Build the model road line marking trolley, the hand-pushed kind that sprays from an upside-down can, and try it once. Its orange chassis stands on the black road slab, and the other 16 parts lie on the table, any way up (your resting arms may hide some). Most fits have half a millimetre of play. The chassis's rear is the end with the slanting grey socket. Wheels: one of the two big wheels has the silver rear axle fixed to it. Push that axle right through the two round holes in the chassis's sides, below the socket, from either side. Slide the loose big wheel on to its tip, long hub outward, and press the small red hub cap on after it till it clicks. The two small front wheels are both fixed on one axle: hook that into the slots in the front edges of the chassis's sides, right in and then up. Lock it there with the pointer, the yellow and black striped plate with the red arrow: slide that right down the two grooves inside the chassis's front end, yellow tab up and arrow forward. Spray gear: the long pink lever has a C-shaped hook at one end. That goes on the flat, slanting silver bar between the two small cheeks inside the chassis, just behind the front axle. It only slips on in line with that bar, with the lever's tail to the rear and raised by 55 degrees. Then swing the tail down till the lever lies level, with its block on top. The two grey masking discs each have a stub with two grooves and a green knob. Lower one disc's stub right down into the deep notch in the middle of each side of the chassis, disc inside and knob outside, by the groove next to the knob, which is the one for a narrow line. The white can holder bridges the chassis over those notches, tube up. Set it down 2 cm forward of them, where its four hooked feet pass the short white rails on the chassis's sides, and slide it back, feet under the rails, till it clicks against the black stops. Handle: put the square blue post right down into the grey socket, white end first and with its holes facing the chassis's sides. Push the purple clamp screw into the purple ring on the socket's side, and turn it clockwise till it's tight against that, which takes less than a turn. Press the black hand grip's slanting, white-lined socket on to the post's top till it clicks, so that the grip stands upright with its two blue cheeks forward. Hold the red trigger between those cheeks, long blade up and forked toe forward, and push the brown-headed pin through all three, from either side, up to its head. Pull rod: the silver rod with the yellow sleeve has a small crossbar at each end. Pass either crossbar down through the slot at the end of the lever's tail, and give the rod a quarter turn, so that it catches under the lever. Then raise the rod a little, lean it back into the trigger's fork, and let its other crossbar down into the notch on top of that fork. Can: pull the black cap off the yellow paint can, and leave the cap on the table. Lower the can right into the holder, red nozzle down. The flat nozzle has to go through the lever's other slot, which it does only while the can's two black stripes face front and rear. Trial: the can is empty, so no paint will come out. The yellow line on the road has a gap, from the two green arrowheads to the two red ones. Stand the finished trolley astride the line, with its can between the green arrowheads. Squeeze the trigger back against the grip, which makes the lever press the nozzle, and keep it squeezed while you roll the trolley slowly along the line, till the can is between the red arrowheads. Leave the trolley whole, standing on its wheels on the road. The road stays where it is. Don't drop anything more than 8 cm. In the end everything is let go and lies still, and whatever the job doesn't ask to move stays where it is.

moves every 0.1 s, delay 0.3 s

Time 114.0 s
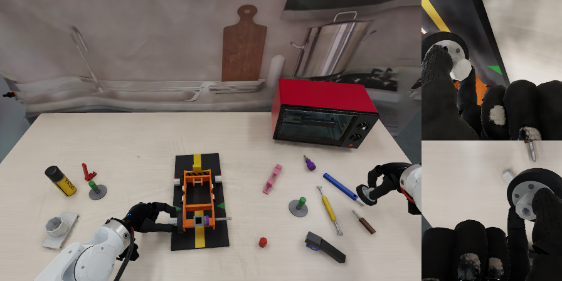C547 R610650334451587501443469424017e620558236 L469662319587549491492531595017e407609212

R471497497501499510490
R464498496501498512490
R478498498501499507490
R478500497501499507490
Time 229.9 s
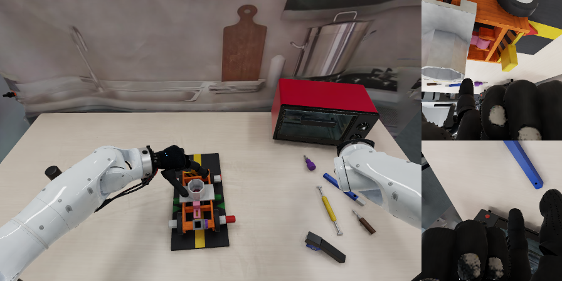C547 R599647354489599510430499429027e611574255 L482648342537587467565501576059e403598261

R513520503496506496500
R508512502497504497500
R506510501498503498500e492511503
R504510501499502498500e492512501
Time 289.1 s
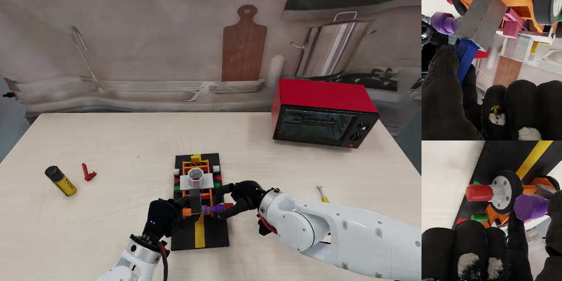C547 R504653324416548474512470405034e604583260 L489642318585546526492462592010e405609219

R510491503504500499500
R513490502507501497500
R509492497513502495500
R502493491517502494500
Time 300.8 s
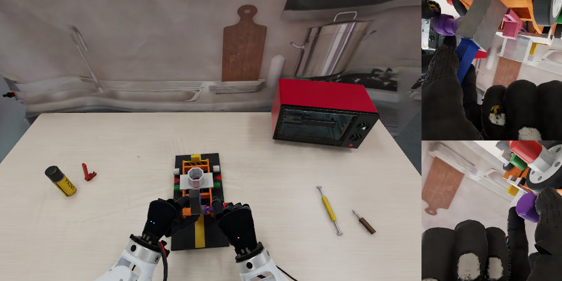C547 R503653324451564559505570428020e583614227 L488642319584547526492462592009e405609219

R495496497482499500490
R495496498482499500490e506496504
R495496498481499500490
R496495498481499500490
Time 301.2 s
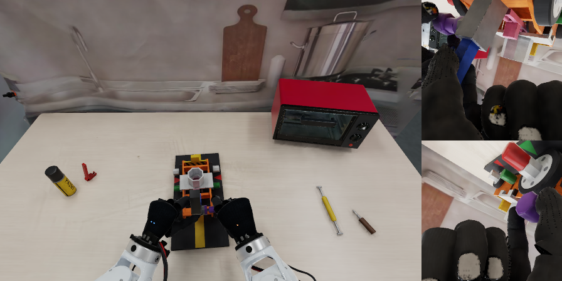C547 R503653324453580537506545411020e588611230 L489642318585546526493462592009e405609219

R496495499490499501490
R495495499
R495496499
R495496499
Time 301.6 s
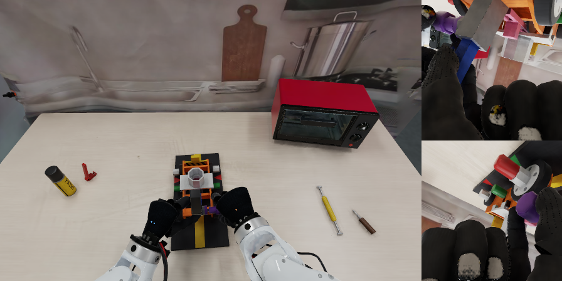C547 R503653324454587517507523403020e590609232 L489642318585546526493462592009e405609219

R495496499
R495496499
R496496499
R496496499
R496496499
R496496499
R496496499
R496496499
R496496499
R496496499492499500490
R495495500484499500490
R495494501481499500490
R495493501482499500490
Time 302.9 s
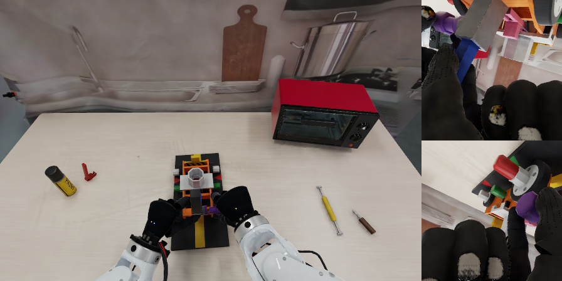C547 R503653324454588515507520402020e590609233 L489642318585546526493462592009e405609219

R495493501482499500490
R495494502482500500490
R495495503482500500490
R495495503482499500490
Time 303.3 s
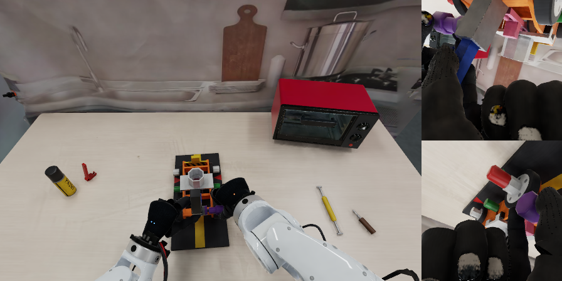C547 R503653324456589490507493401020e589609240 L489642318585546526493462592009e405609219

R495495502490500500490
R495495502
R495496501
R495496501
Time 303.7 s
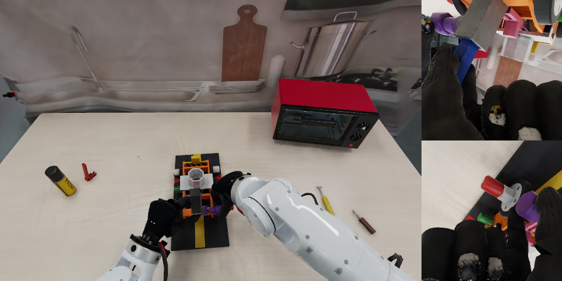C547 R503652324459585466507466406020e585609249 L489642318585546526493462592009e405609219

R496496501
R496496501
R495496501
R496496501
R496496501
R496496501
R496496501
R496496501
R496496501
R496497500
R496497500
R496497500
R496497500
R496497500
R496497500
R496497500
R496497500
R497498500
R499499499
R498499499500499502519
R498499499500499502519
R498499500500500501512
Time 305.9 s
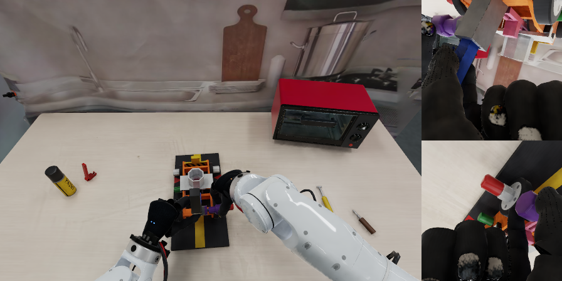C547 R503652324458585467507467406020e584609250 L489642318585546526492462592009e405609219

R502500502
R503500502
R503500502
R503500502
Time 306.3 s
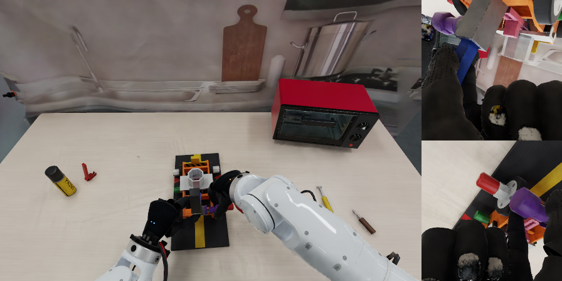C547 R501652324457584466509467406032e585609249 L489642318585546526493462592009e405609219

R503500501508501501500
R502500500516501502500
R500502495518500502500
R499503493517499503500
R499504493517499503500
R500505494518500502500
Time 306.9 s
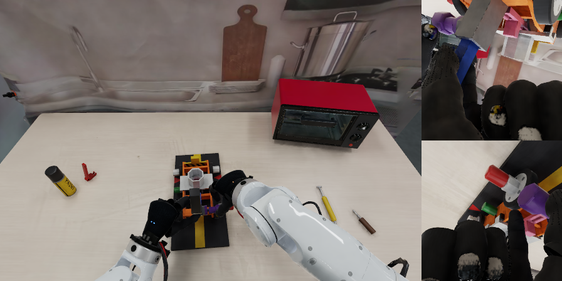C547 R503651325456588481507483402032e587609244 L489642318585546526492462592009e405609219

R499505494517500502500
R500506495517499502500
R501506496518499502500
R501507496517500502500
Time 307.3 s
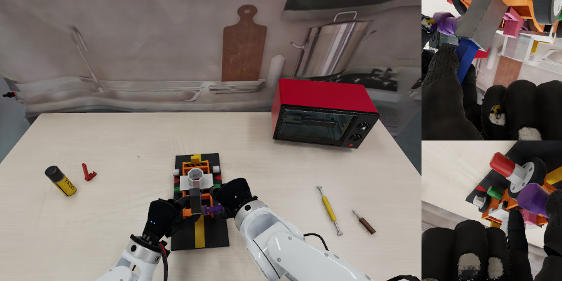C547 R502651325452588506508511401032e590609235 L489642318585546526492462592009e405609219

R501507496517500502500
R500505496517499502500
R500506497517499502500
R500506498518500502500
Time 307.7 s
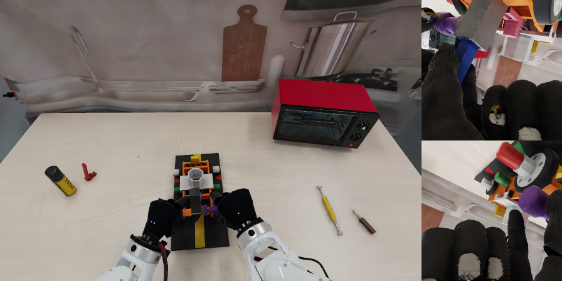C547 R503651324449581530507538408032e589610229 L489642318585546526492462592009e405609219

R501507498518500502500
R501506498518500502500
R502505500509500501500
R502505501
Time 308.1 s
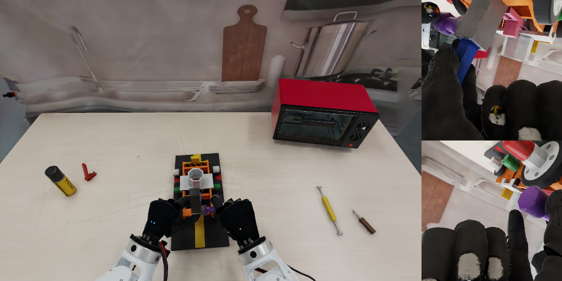C547 R502651324446568550506563422032e585613226 L489642318585546526492462592009e405609219

hold
hold
hold
R503502502500501500494
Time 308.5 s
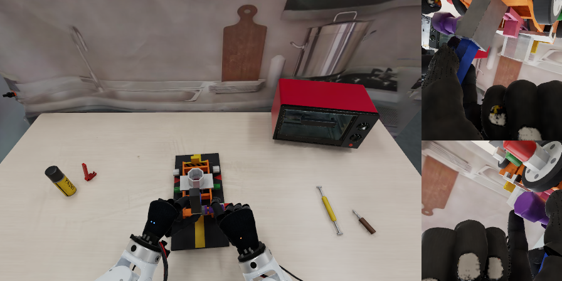C547 R503653323445561557506571430032e581615225 L489642318585546526492462592009e405609219

R504504503500500500494
R502502502501500500470
R501500501501500500472
R500500500500500500481
R500500500500500500481
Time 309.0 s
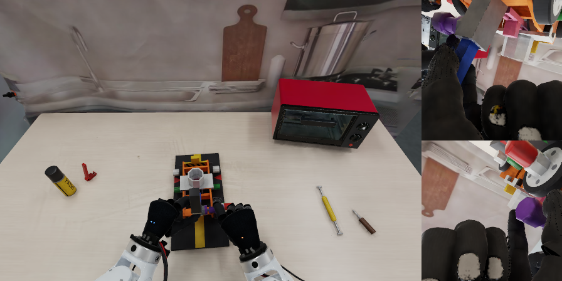C547 R504654324445561557506571430026e581615226 L489642318585546526492462592009e405609219

R500500500500500500481
R499499500492499498490
R499498500484498497490
R498496500482497496490
